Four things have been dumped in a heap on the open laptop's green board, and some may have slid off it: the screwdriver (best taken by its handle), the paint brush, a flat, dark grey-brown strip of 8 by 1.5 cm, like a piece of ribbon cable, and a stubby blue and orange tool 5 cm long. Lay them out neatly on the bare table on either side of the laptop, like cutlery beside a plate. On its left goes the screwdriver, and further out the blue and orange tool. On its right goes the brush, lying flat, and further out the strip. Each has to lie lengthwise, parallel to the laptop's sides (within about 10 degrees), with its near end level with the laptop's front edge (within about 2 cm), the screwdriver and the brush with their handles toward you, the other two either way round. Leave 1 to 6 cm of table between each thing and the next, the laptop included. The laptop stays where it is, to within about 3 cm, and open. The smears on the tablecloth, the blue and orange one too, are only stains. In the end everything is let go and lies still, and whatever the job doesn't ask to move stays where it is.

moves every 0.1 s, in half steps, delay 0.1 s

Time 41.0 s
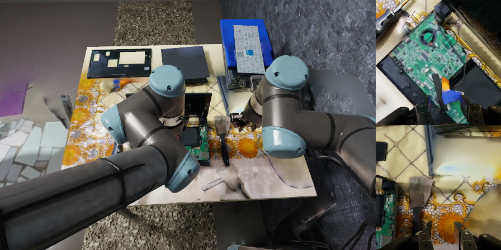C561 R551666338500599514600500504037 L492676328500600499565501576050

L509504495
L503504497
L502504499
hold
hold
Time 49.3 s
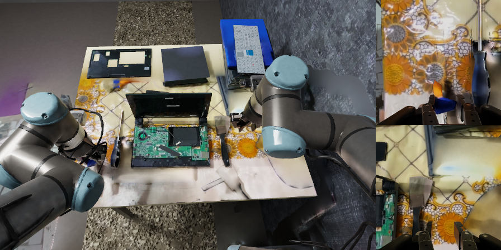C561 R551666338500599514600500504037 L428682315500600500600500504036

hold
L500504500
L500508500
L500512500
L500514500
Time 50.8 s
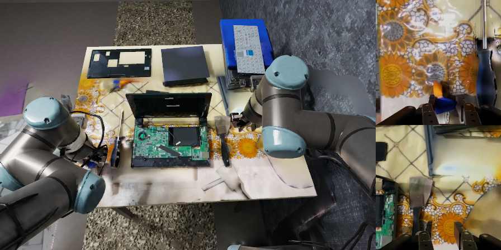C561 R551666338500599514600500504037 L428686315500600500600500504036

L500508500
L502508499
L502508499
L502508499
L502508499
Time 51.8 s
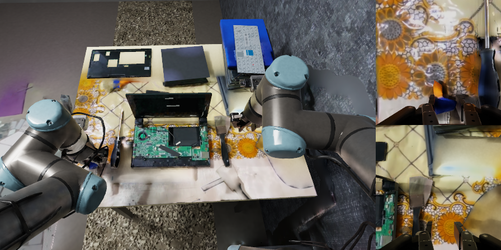C561 R551666338500599514600500504037 L428688315500600500600500504036

L501500502500500500518
L501498502500500500518
L501498502500500500518
L500486500500500500516
L502476499
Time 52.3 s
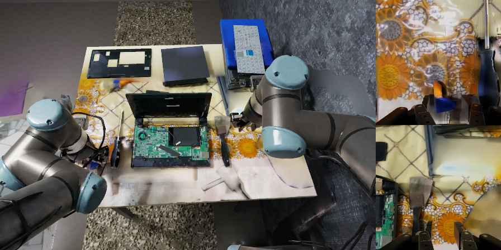C561 R551666338500599514600500504037 L428688315500600500600500504054

L502448499
L502424499
L500394500
L499372498
L499374498
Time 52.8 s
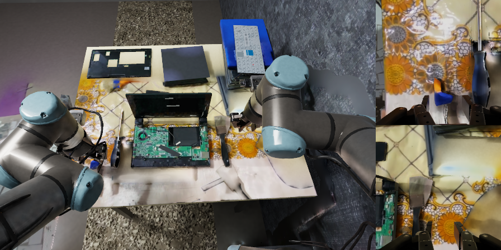C561 R551666338500599514600500504037 L428680315500600500600500504054

L499384498
L497416497
L497446497
L499470498
L499486498
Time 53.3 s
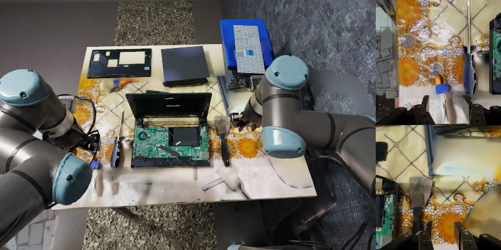C561 R551666338500599514600500504037 L428665315500600500600500504054

L499494498
hold
hold
hold
hold
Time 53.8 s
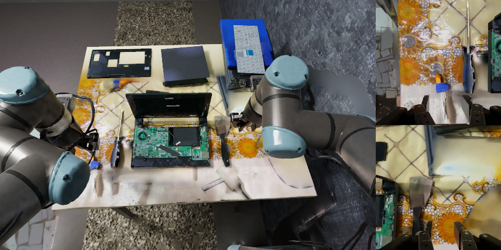C561 R551666338500599514600500504037 L428663315500600500600500504054

hold
R484502503500492500500
R441510505496470498500
R377524508492438497500
R307542499488402495500
R246560483485374492500
R286552481488394492500
R264564458487384490500
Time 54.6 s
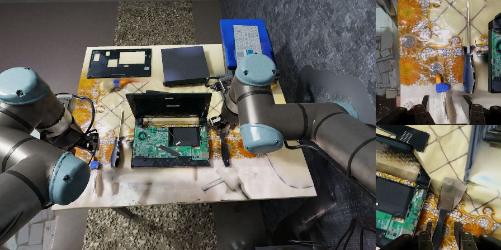C561 R531669339498600509592499538037 L428664315500600500600500504054

R261570436487384490500
R311558443489408493500
R319558434489412493500
R359548439492432494500
R401536456493452495500
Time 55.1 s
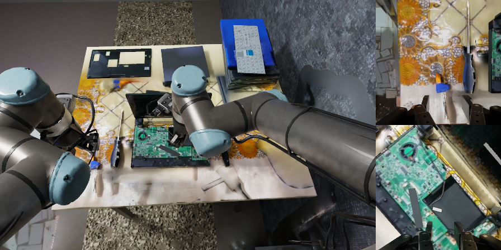C561 R500678331499600502560499580037 L428664315500600500600500504054

R437524470496470495500
R467516483497484497500
R484510490499492498500
R493506495
R496506498
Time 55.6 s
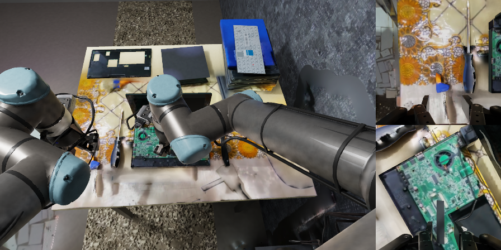C561 R490681327500600500546500589037 L428664315500600500600500504054

R497504500
hold
hold
hold
hold
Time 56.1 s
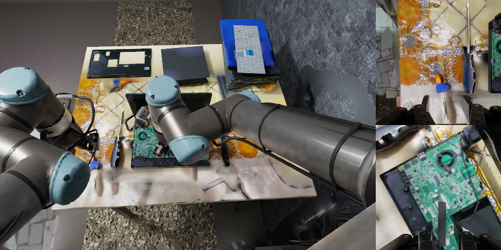C561 R489682326500600500545500589037 L428664315500600500600500504054

hold
R504502499500500500486
R504504499500500500486
R505506496500500500486
R506508495
R505510496500500500494
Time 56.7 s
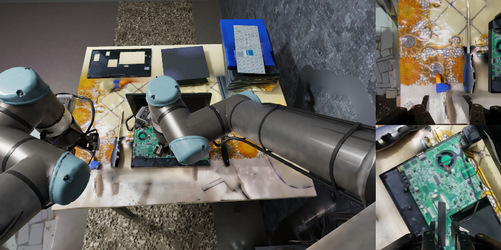C561 R489682326500600500545500589025 L428663315500600500600500504054

R505510496
R505510496
R503510497
R503510497
R503510497
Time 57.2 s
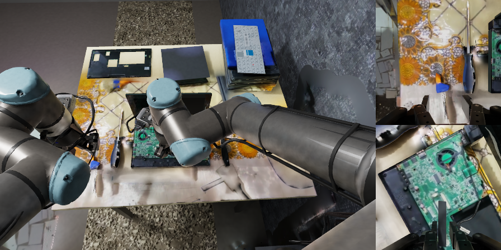C561 R490683326500600500545500589022 L428663315500600500600500504054

R503510497
R503510497
R503510497
R503510497
R503510497
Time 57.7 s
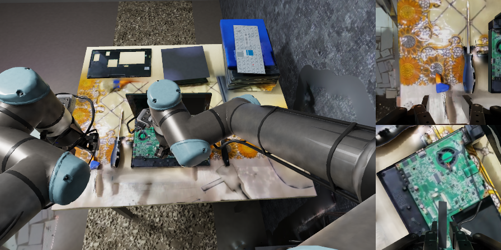C561 R490684326500600500545500589022 L428663315500600500600500504054

R503510497
R503508497
R503506497
R503504497
R503504497
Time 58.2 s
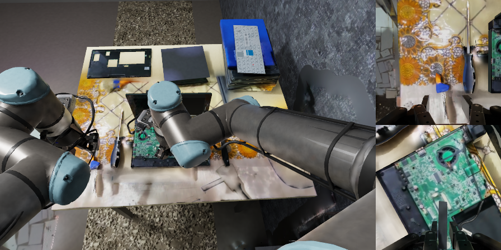C561 R490685326500600500545500589022 L428663315500600500600500504054

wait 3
R500500500500500500487
R500500500500500500487
R500500500500500500487
hold
hold
